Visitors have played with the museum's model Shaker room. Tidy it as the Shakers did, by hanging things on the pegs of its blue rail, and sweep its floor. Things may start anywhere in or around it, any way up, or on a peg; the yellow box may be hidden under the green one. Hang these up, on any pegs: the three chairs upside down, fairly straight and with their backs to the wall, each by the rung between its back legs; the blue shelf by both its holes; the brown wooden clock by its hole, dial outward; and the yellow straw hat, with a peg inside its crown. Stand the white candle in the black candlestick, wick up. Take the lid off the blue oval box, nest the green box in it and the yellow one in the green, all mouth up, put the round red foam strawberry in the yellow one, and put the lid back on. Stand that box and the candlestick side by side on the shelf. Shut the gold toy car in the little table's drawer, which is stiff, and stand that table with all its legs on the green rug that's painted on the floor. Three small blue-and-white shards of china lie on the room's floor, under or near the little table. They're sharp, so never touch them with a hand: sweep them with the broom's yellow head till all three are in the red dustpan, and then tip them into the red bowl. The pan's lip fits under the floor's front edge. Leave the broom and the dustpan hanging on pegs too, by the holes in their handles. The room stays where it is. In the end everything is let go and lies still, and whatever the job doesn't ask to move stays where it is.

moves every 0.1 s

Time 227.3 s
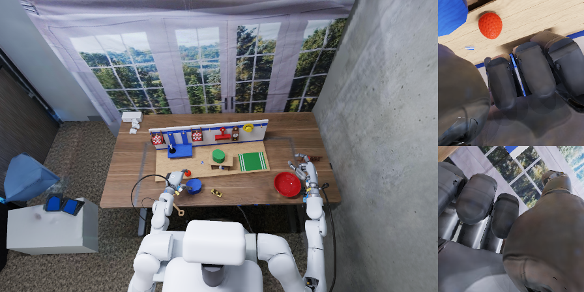C557 R600770408439534571425505434043e594775255 L456823401520596520468487594091e423790264

L505505488497495491500
L503505490497494492500
L503504492497495493500
L505504492498496493500
L503502495499497496500
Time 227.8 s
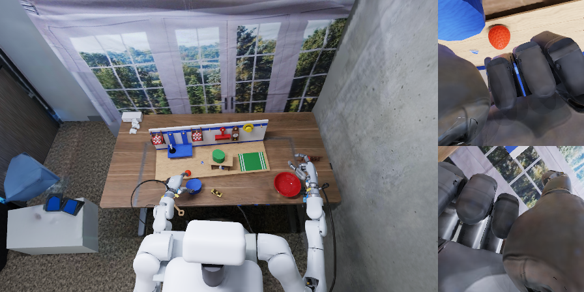C557 R600770408439534571425505434043e594775255 L457825397530594518460496591091e428790259

L503504496498497495500
L503505497498496494500
L503507496498495493500
L502505496498497496500
L500503498e497499499
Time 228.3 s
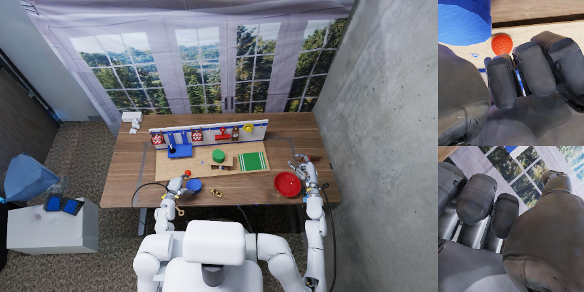C557 R600770408439534571425505434043e594775255 L459827396537591517454502589091e432790257

Le495499500
hold
hold
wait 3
L504509502501502500500
L508519504501504500500
